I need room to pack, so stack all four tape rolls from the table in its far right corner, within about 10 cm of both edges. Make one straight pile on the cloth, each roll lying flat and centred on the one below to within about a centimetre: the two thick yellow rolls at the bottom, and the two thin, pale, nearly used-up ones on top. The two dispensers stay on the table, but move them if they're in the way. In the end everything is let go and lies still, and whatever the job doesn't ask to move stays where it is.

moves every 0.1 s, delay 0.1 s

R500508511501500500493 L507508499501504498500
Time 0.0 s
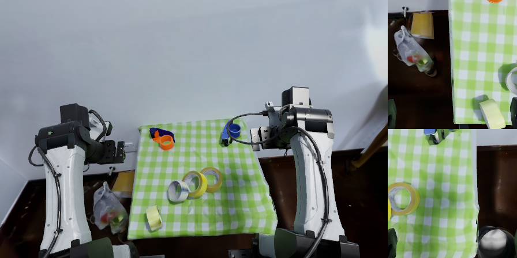C546 R556629354502586551600494506098 L424630346495593538600503506098

R499515522502500500493 L514516499501508496500
R500523533502500500485 L520522498502512494500
R500524540503500500488 L523520500505514493500
R500523542505500500493 L525518502507515492500
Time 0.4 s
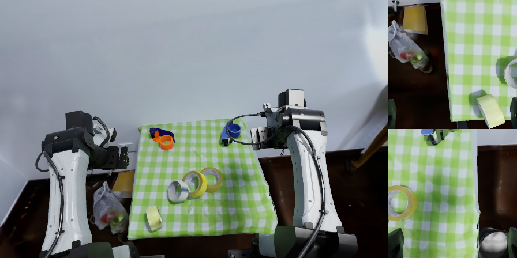C546 R556635359502587550600494506084 L427638344500594534600499500098

R500521543506501500488 L527518503507516491500
R500520543507501500488 L528518504507516491500
R500520545507501499494 L529519504507517491500
R500521545507501499488 L529519503508517491500
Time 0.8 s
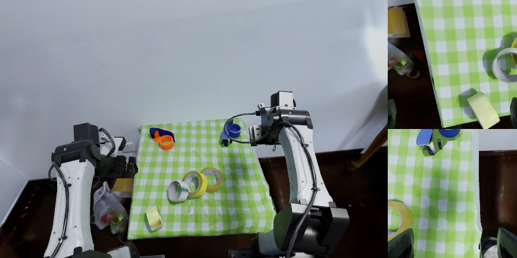C546 R556644371502586552600495506069 L433647343512593535599491488098

R499521545507500499488 L528518503508517491500
R499521544507500500493 L528517503508517490500
R499521544507500500488 L529517503508517490500
R499521544506501500488 L529518503508517490500
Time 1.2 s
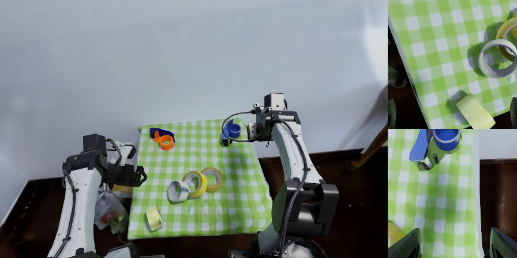C546 R557653383502584554600494506055 L440656342525591534595484474098

R498521544506501500493 L530518502508517490500
R498522544506501500488 L529517502508517490500
R498521544507500500488 L529517502508517489500
R499519544507500500493 L529517503508517489500
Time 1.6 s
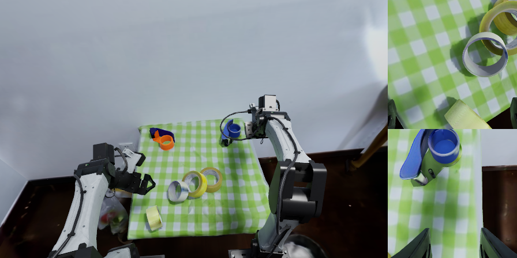C546 R557662395502583556600494505038 L447665341537587531589477460098

R498518545507500500494 L530518503508517489500
R498516547508501500495 L530519503507517489500
R497513549509501499500 L529520503507517489500
R498511549509501499500 L528518503507514490500
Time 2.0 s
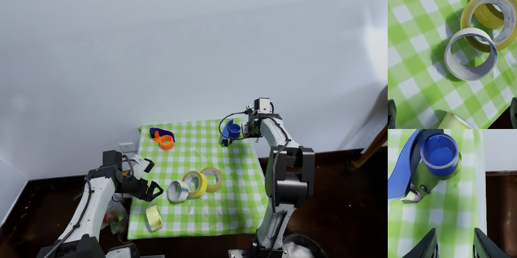C546 R557673406502582557600494505031 L455674341549583528579471447098

R498510547508500499500 L526516504506511491500
R498509543508500500500 L524511504506508493500
R498504533507500500500 L518506506505506494500
R497502528506500500500 L515504505504503495500
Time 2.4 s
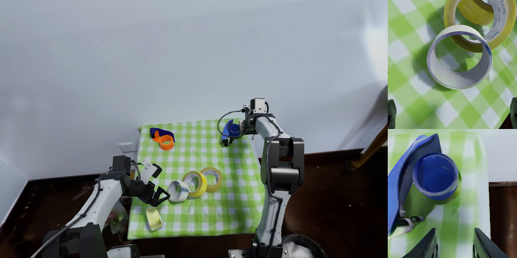C546 R557680418502579561600494505031 L461681341555580525572469438098

R497500525505500500500 L512503505502502495500
R496500525505500500500 L512504503501501495500
R496502522504500500500 L511503502500501495500
R496502517 L510502501500500496500
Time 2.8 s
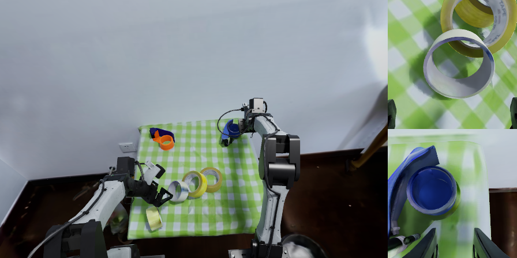C546 R557682424502578563600494505031 L463683342556578526570471435098

R495501516 L509499501500500496500
R496499515 L507498500500500496500
R496499516 L505498500499500496500
R496500515 L505498499499501496500
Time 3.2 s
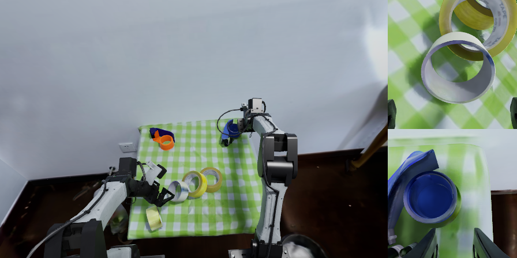C546 R557684427502577563600494505031 L464684343557578526570471435098

R496501514 L505498498499501496500
R495500511 L504498498499501497500
R495498509 L503498499
R495496508 L502499499
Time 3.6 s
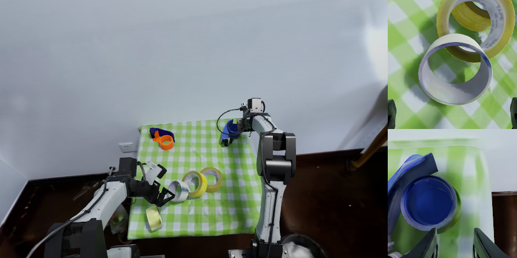C546 R557686429502577563600494505030 L465684343559577526569469435098

R496496508
R496496508
R496497507
R498499504
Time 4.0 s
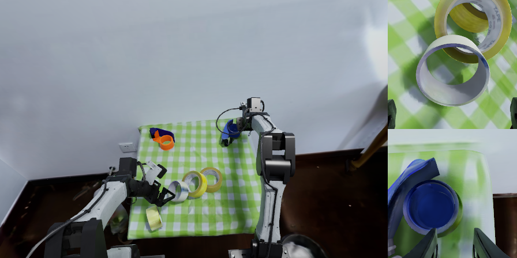C546 R556685430502577564600494505030 L465684343560576526569468435098

hold
hold
hold
hold
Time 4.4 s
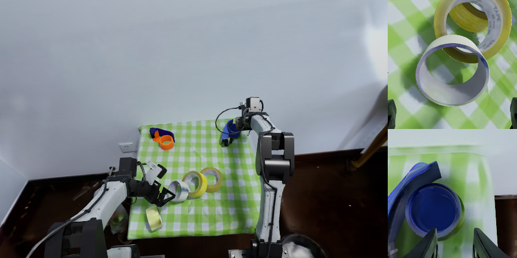C546 R556685431502576565600494505030 L466684342560576525569468435098

hold
R501508506 L505505503
R501517512 L510511505
R501526516 L513516508
R501528515 L511517509
R500521512 L506513511503497501500
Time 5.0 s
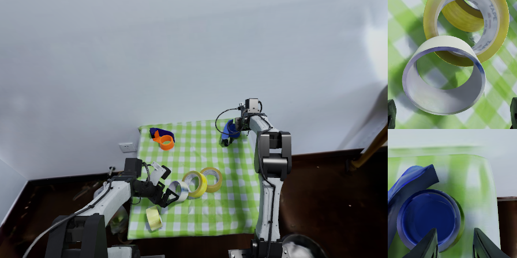C546 R556691434502576565600494505030 L470687342561576522567465434098

R500513511 L501507511504496501500
R500508511 L497504509504496502500
R499507510 L496502507503497502500
R499508508 L496503505502498502500
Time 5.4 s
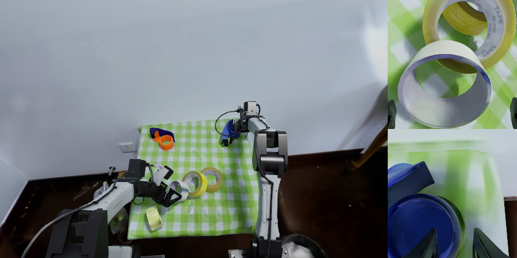C546 R556696438502576564600494504030 L471689344562575524567465435098

R498507504 L497503504502498502500
R498507504 L497503503502498502500
R498506504 L497503503
R498507505 L498502502
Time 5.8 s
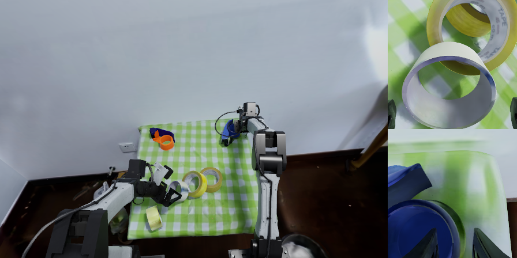C546 R557699439502576565600494504030 L471689345561575525568467435098

R497508504 L499500502
R497506503
R497503502
R498501501
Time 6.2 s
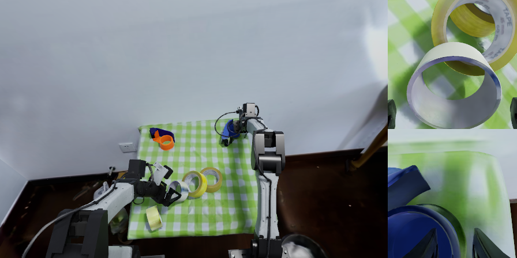C546 R557701441502576565600494504030 L471689345560576526569468435098

hold
R498501499500500500493
R498501499500500500493
R499501499500500500486
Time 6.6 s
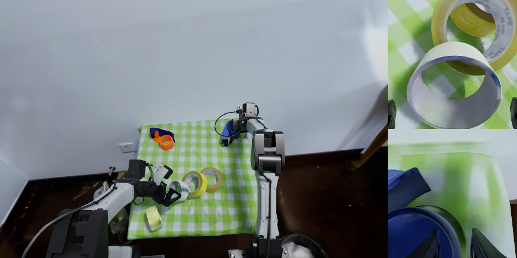C546 R556700441502576565600494504026 L471690345560576526569468435098

R499502499499500500486
R500502498499500500488
R500502498499500500491
R500502498499500500494
